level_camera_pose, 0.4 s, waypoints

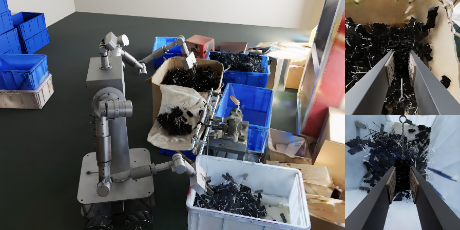R 205 1264 1124, 61 79 0, -1 1 -100, 20. L 168 1076 2127, 36 92 -14, -39 1 -92, 19. Camera 1178, 0 56 83, 100 0 0
R551816531561579500499501400020 L542769782536592486461501408019

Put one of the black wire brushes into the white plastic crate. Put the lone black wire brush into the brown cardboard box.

R564830524562578497494501400000 L543793791536592487462502408000
